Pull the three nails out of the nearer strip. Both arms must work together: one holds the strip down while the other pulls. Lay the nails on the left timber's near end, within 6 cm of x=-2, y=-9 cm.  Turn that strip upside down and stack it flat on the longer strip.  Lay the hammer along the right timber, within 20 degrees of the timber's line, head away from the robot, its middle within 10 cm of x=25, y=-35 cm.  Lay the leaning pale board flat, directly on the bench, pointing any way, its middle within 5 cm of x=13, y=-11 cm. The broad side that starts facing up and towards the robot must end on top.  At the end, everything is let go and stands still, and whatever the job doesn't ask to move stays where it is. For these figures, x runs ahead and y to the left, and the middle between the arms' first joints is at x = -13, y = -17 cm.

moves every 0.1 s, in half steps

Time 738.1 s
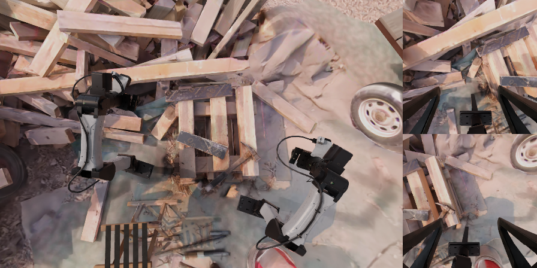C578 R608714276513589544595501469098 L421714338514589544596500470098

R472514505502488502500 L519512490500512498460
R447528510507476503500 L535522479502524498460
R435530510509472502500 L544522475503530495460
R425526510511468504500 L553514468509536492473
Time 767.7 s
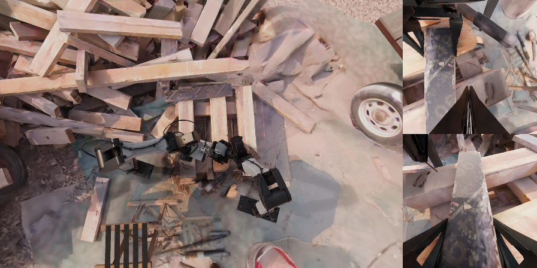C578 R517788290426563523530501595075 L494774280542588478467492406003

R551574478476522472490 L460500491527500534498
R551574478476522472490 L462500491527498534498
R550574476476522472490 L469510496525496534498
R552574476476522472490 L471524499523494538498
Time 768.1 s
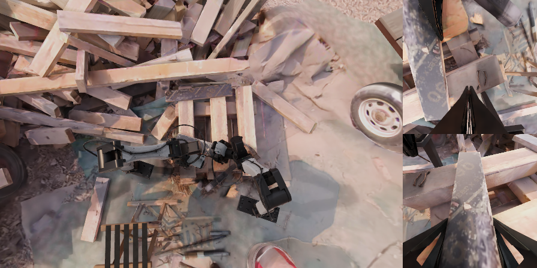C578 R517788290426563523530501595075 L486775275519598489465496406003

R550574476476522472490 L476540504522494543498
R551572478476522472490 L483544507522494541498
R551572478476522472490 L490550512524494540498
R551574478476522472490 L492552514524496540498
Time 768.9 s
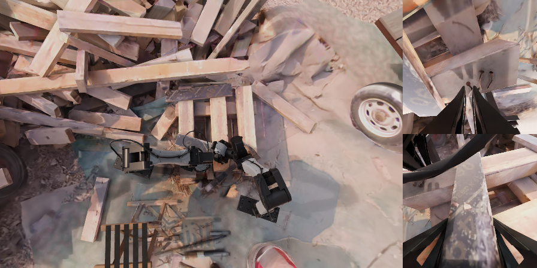C578 R517788290426563523530501595075 L484786275487599503467498406024

R550574476476522472490 L494504509505498503519
R550574476476522472490 L493504507
R551574478476522472490 L493504507
R551574478476522472490 L493504505
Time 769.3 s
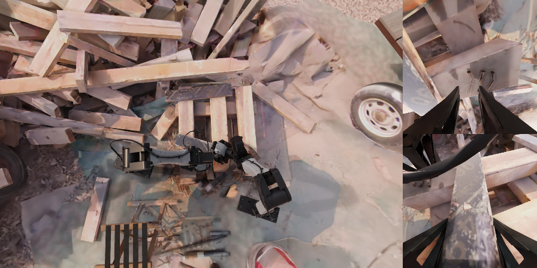C578 R517788290426563523530501595075 L484786275486599504467499406034

R550574476476522472490 L489474508498490498500
R550574476476522472490 L486444511493482493500
R550574476476522472490 L486418511489476486500
R551574478476522472490 L498422511490476481500
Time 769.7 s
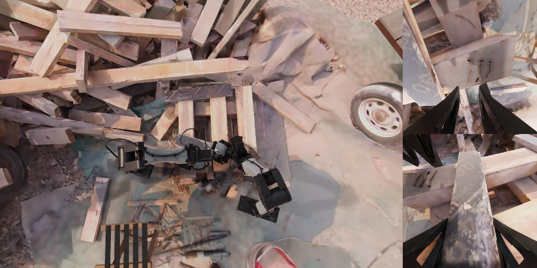C578 R517788290426563523530501595075 L481780276488599501473497404034

R538550485484516479490 L501414528488470478500
R524526489489510486490 L495410548481464477500
R519514490492508489490 L496416568481462475500
R509500494495504495490 L503426573483468473500
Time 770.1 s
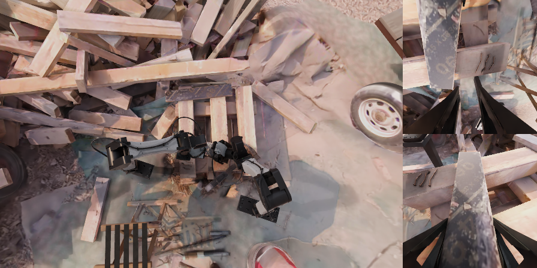C578 R517788290426564522530501595075 L481769284497600494489493401034

R502486500500500500490 L503444569481474477500
R500484502 L498460545485486485500
R507466507504500499490 L501462549486488482500
R515444514508500500490 L502462557486486482500
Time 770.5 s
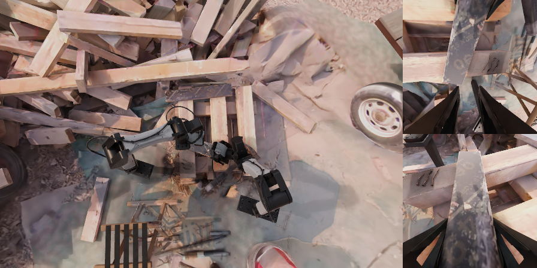C578 R518788289427565521530503595075 L481763294506599487503487401034

R517426523513498504490 L500458573486482480500
R512428530517498505490 L500468555487486484500
R501428540529494511490 L500476553485488486500
R495428548537490515490 L500474557483486485500
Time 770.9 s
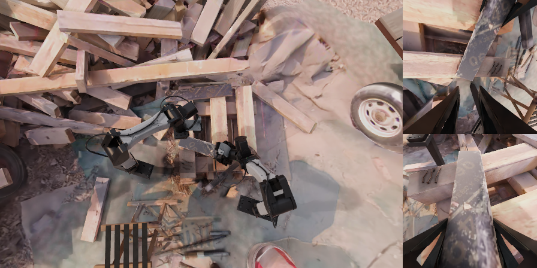C578 R522785287428567520530504595075 L481758306516597484514482403034

R493428548542488519490 L501470573485482483500
R493434536536488518490 L502474555487486484500
R493442530534486516490 L504474554487488484500
R497448527536486516490 L503470558485486483500
